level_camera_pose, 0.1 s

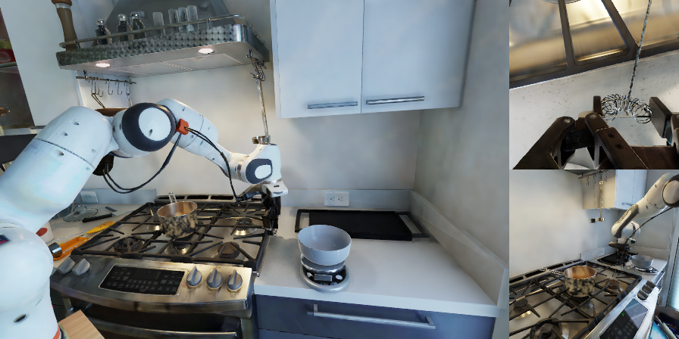R 37 485 893, 0 100 2, 44 -1 90, 50. Camera 566, -2 25 97, 100 7 0
R509621473500600502544499590050

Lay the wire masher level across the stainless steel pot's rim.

R497603474500600500544500590011
